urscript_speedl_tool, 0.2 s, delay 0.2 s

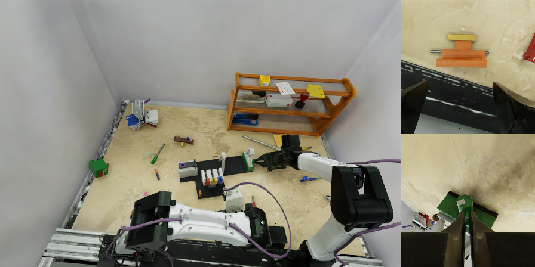R 280 781 452, -24 85 47, 10 50 -86, 5. L 115 727 153, -12 87 49, 97 0 22, 88. Camera 819, 1 79 62, 100 -2 0

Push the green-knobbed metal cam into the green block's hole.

speedl(in_tool([0.001, -0.002, -0.008, -0.52, 0.01, 0.10]), a=5) # right
rq_move(240) # right
speedl(in_tool([0.000, 0.000, 0.000, 0.00, 0.00, 0.00]), a=5) # left
rq_move(0) # left
